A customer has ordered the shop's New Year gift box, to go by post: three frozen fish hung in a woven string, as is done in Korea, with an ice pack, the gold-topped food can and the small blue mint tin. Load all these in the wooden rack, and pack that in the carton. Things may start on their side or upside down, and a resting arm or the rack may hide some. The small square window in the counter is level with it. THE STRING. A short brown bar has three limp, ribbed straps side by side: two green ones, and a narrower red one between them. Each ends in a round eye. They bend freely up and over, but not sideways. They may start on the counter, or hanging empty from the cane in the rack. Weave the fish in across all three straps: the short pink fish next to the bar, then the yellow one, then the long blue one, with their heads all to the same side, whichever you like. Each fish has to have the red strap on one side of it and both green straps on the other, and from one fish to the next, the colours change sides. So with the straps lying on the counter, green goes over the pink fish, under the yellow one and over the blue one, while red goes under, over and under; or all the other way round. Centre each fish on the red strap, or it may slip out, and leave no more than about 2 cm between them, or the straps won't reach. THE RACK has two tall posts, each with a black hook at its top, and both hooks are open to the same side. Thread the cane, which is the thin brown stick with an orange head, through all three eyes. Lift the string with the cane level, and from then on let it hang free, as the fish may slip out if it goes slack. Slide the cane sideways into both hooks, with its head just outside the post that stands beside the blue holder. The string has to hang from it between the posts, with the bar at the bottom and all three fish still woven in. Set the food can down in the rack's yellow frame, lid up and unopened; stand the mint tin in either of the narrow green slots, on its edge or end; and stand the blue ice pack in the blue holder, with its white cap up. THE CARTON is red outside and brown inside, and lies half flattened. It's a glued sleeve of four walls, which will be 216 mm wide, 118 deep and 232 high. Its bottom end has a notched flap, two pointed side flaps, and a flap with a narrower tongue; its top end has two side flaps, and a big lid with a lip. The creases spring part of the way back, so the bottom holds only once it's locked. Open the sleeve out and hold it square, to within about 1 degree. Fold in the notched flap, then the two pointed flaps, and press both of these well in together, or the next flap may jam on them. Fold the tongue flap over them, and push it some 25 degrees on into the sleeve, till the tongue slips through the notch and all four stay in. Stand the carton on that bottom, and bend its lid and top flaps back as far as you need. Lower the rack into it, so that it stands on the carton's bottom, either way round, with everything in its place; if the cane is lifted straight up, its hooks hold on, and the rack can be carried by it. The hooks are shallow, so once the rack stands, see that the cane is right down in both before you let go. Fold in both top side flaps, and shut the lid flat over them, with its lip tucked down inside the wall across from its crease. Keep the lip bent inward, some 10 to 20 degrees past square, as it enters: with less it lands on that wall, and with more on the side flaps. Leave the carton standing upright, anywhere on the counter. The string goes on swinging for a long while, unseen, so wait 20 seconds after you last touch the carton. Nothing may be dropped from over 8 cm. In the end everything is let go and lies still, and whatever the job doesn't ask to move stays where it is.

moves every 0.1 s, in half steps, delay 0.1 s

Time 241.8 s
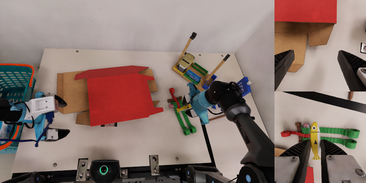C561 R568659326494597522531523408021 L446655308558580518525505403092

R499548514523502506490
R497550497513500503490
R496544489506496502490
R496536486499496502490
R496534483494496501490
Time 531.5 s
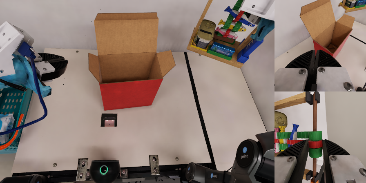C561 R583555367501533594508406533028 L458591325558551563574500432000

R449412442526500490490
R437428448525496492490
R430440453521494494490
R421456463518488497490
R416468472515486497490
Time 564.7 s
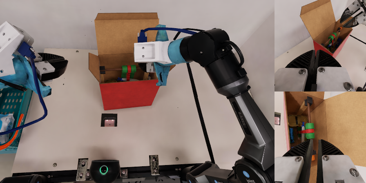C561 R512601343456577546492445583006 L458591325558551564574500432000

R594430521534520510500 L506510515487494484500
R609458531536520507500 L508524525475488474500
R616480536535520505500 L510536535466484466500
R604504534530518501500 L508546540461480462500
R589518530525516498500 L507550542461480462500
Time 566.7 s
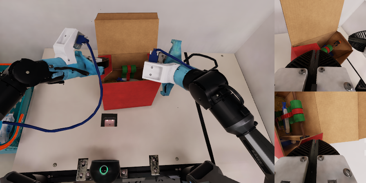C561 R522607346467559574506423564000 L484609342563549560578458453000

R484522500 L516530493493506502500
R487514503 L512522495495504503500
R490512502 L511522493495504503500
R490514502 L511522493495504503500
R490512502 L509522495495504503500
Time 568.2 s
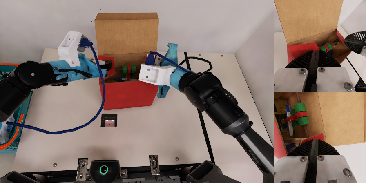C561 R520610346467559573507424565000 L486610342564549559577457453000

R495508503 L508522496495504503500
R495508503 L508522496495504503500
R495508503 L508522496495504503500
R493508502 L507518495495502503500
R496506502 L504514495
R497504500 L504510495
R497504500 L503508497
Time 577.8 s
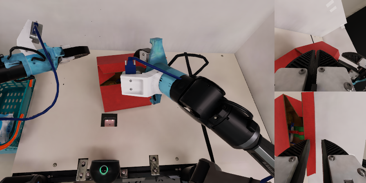C561 R506593332462555574487417555025 L471596341579525556550421465000

R495544488
R493546489491500498500
R495546491491500498500
R494544492491500498500
R492544494491500498500
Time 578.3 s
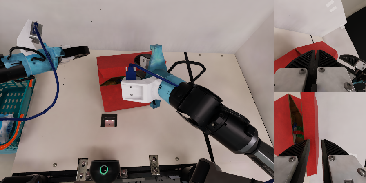C561 R507596330462555574488417555025 L471596341579525556550421465000

R491542495491500498500
R491540498491500498500
R490540500490500497500
R490542500487498497500
R489544504487500497500
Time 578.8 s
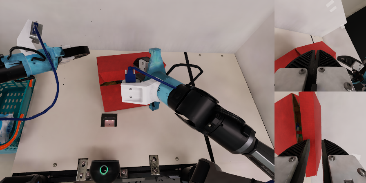C561 R507599330462557573488419557025 L471596341579525556550421465000

R488544505485498496500
R490540510488498493500
R491532514491498492500
R491526511494500495500
R492522506495500496500
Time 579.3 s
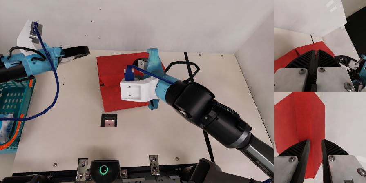C561 R506602331462561570487422561025 L471596341579525556550421465000

R492520504
R492520504
R492520504
R492520504
R492520504
R492520504
R492522504
R493522502
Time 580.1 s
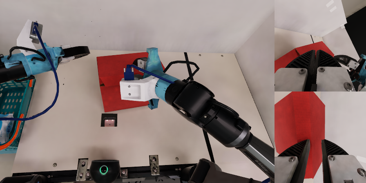C561 R506603332463561570486422561025 L471596341579525556550421465000

R495518503
R494516501
R494516501
R494516501
R496516502
R496516502
R494514501
R496514502
R496514502
R496514502
R496514502
R496514502
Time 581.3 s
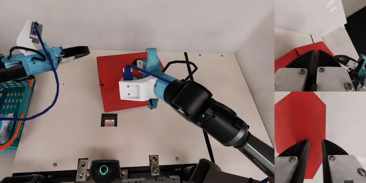C561 R506603332463562569486422561025 L471596341579525556550421465000

R497510500
R498506499
R498504499
R498504499
R498504499
R498504499
R498504499
R498504499
R498504499
hold
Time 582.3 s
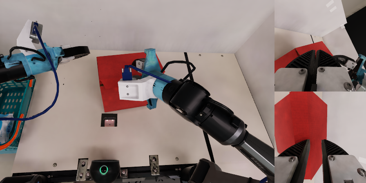C561 R506605332463563569485423562025 L471596341579525556550421465000

hold
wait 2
R503494497497500500500
R508490494497502497500
R512476489500502497500
R514464486504500498500
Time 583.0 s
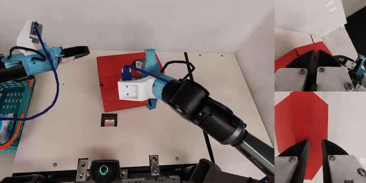C561 R506605332464564568485424563025 L471596341579525556550421465000

R517450483508500499500
R517436483513500500500
R521420487516500503500
R525412489517502504500
R523434475519500505485
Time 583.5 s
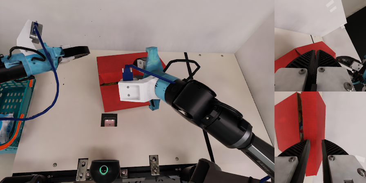C561 R507599330465562570484422561025 L471596341579525556550421465000

R522460461519500505485
R517482457512500507491
R513496462504502508500
R513494477502502507500
R515486489503502505500
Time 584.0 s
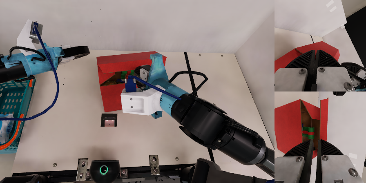C561 R507596323462557573485418556010 L471596341579525556550421465000

R515480497
R514478499
R514478499
R514478499
R514478499
R514478499
R511482499
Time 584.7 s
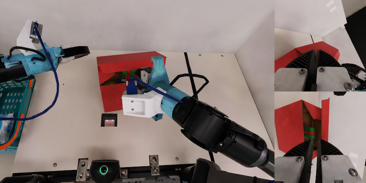C561 R508596322462556573486418556010 L471596341579525556550421465000

R510486498
R508486499
R508486499
R508486499
R508486499
R508486499
R507488498
R506490499
R503492500
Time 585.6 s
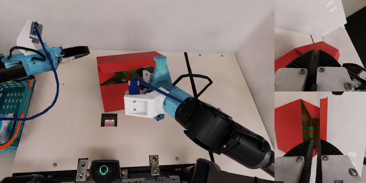C561 R509595322462555574486417555010 L471596341579525556550421465000

R503494500
R501494498
R501494498
R500494500
R502494501
R502494501
R502494501
R500494500
R500494500
R500494500
R497488510506498505500 L500504503502500510500
R494482523512496507500 L501510506505500519500
R496486530515496507500 L506510505507500526500
R502496533515496504500 L513510503507502529500
R504506527508498499500 L517506501509502530500
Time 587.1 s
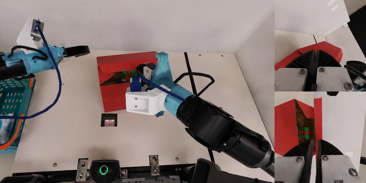C561 R509593325459550576489414551010 L471596342576530557557426463000

R502510523 L520502501509502530500
R499510517 L520502501509502530500
R493514515501500498500 L520502501509504530500
R491516511 L519504502508504528500
R492520509 L517508504508502528500
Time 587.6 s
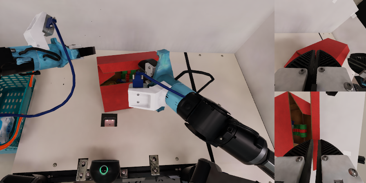C561 R510594328459548578489413548010 L475595341571541557568442456000

R496520507 L518512507507502529500
R497520503 L519514508507502529500
R497520500 L518516510507502529500
R497518500 L518518510507502529500
R497514497 L519516508507502529500
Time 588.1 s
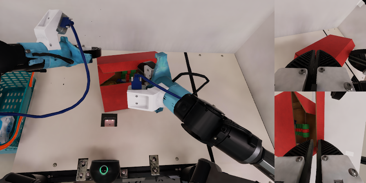C561 R510598329460548578488413548010 L479595340565550558576458450000

R497518497 L521514509507502526500
R497522497 L526510506505502519500
R497526495 L529506503503502513500
R495530496 L520506504501500506500
R495534496 L511506506
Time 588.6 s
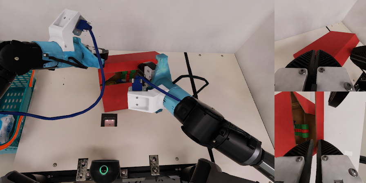C561 R510598329460546579490412546010 L484596340559556558579471447000

R496534499494500498500 L504508508
R494538501494500498500 L502508510
R495542503494500495500 L502506510
R493542505494500495500 L502506510
R493540505494500495500 L502506510
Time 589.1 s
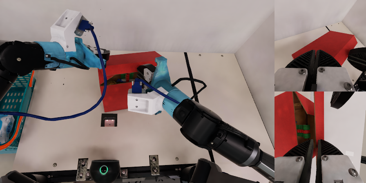C561 R509600329459545579490412546010 L485595340559556558580470447000

R495540506495500496500 L502508510
R495542506494500495500 L502508510
R495544506494500495500 L502506507
R498540506494502495500 L503504505
R498542506494502495500 L503504505
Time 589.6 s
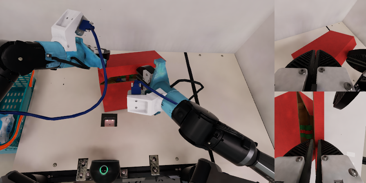C561 R509602329458545579490412546010 L485596340559556558580471447000

R499538507494502495500 L501504506
R499536504492502494500 L501504506
R499534504492502494500 L501504506
R499532504492502494500 L501504506
R499532504494502495500 L501504506
R499532504494502495500 L501504506
R499532504492502494500 L502504504
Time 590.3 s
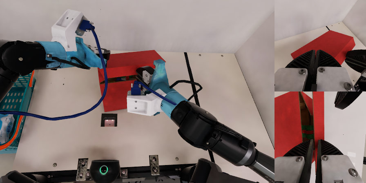C561 R509603329458545579491412546010 L485596340559556558580471447000

R499532504492502494500 L502504504
R499532504492502494500
R501532506494502495500
R501532506494502495500
R499532504492502494500
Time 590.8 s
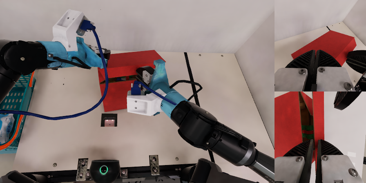C561 R509603329458545579491411546010 L485596341558557558580471447000

R499532504492502494500
R499532504494502492500
R500532503492502494500
R500532503492502494500
R500532503492502494500
R499532504494502492500
R499532504494502492500
R500532503492502494500
R500532503492502494500
R502530504492502494500
R502528504492502494500
R502524501492504494500
R500520503492504494500
R499516502492502494500
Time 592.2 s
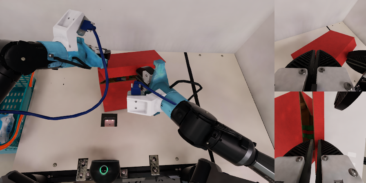C561 R509603329458546579490412546010 L485596341558557558580472447000

R497512503494502495500
R497514503495502493500
R497516503497502495500
R497514503
R497514503
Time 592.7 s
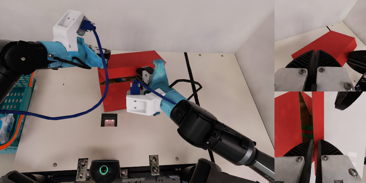C561 R509603329459547578490412547010 L485596341558557558580472447000

R497514503
R498514506
R498514506
R498514506
R496514505
R496514505
R496514505
R496514505
R496514505
R497514503
R497514503
R497514503
R497514503
R497514503
R497514503
R496518505
R496522507
R496520507
R498518506
R498518506
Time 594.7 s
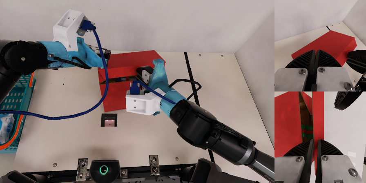C561 R509603329460547579490412547010 L485596341558557558580472447000

R498518506
R498520506
R499518504
R499518504
R497520503
R496520505
R496520505
R497520503
R499520504
R497520503
R497520503
R497520503
R497520503
R497520503
R497520503
R499518504
R500514503
R502512501
R502512501
R502512501
R502512501
R502512501
R500512500
R500510500
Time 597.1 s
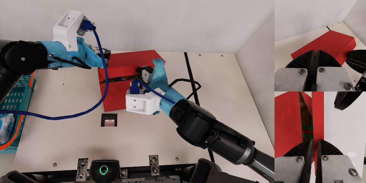C561 R509603330459546579490412547010 L485596341558557558580472447000

R501506498
R501504498
R501504498
hold
R501504498
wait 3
R502504501
R500506503
R500504503
R500502503
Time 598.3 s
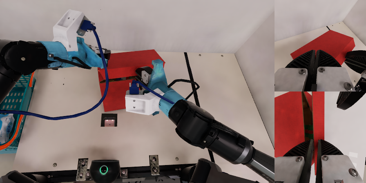C561 R509604330460547578489413547010 L485596341558557558580472447000

hold
hold
hold
hold
hold
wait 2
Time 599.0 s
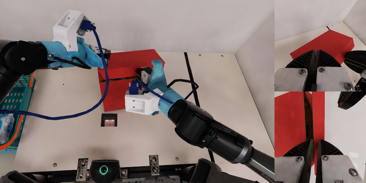C561 R509605330460548578489413548010 L485596341558557558580472447000

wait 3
R503500500 L501500496489500491500
R504500498 L505502491477502481500
R507500495 L495498503463498467500
R506500492498502499500 L483496517454494459500
R506502489 L472494534452490455500
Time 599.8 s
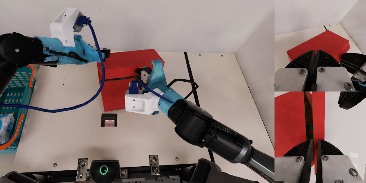C561 R509605330460548578489413548010 L485596342564556553577456453000

R507500485 L467496543453486453500
R508494484 L468508549453484453500
R510490482 L472518552454482452500
R510486482 L477534553454482452500
R510482482 L478544555454482452500
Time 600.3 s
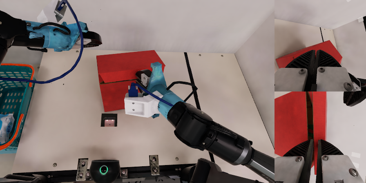C561 R509606328462550577488414550010 L478597353574549546562423483000

R510478482 L481552544458486457500
R510476485504500501500 L486560533461488462500
R506470484 L493566518470492473500
R498464483 L497568510480496481500
R481450482506500505518 L502570504487498487500
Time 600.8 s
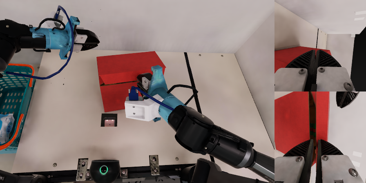C561 R510607325464553577486415551010 L475609362580542543542410511000

R466438482505500507518 L503570503490498490500
R452434483505498509513 L503560497491500492500
R446434481505496509505 L501548493493502496500
R443434484505496509500 L501526493
R445432485505496509500 L501512493
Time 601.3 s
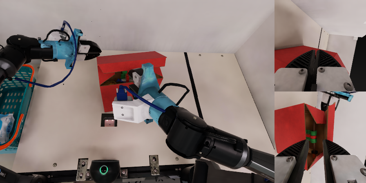C561 R502601322463553576486416552030 L475622363580542542538409518000

R445432488505496509500 L501504493
R445432488505496509500 L501502493
R452438489506494508500 L501502493
R459444490506492508500 L499502494
R478456492506494508500 L499502494
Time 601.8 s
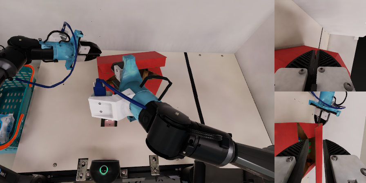C561 R491593320461552576487415551030 L475622363580542542538409518000

R491464492505496507500 L501502493
R496470492505496507500 L501502493
R496472492505496507500 L501502493
R496472492505496507500 L499502494
R498472493505496507500 L499502494
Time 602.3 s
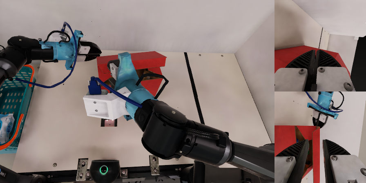C561 R489591320460551576487415551030 L475622363580542542538409518000

R498472493505496507500 L499500494
R498472493505496507500 L499500494
R498472493505496507500 L499500494
R498472493505496507500 L499500494
R498472493505496507500 L499500494
R501476496503498505500 L499500494
R501480498 L499500494
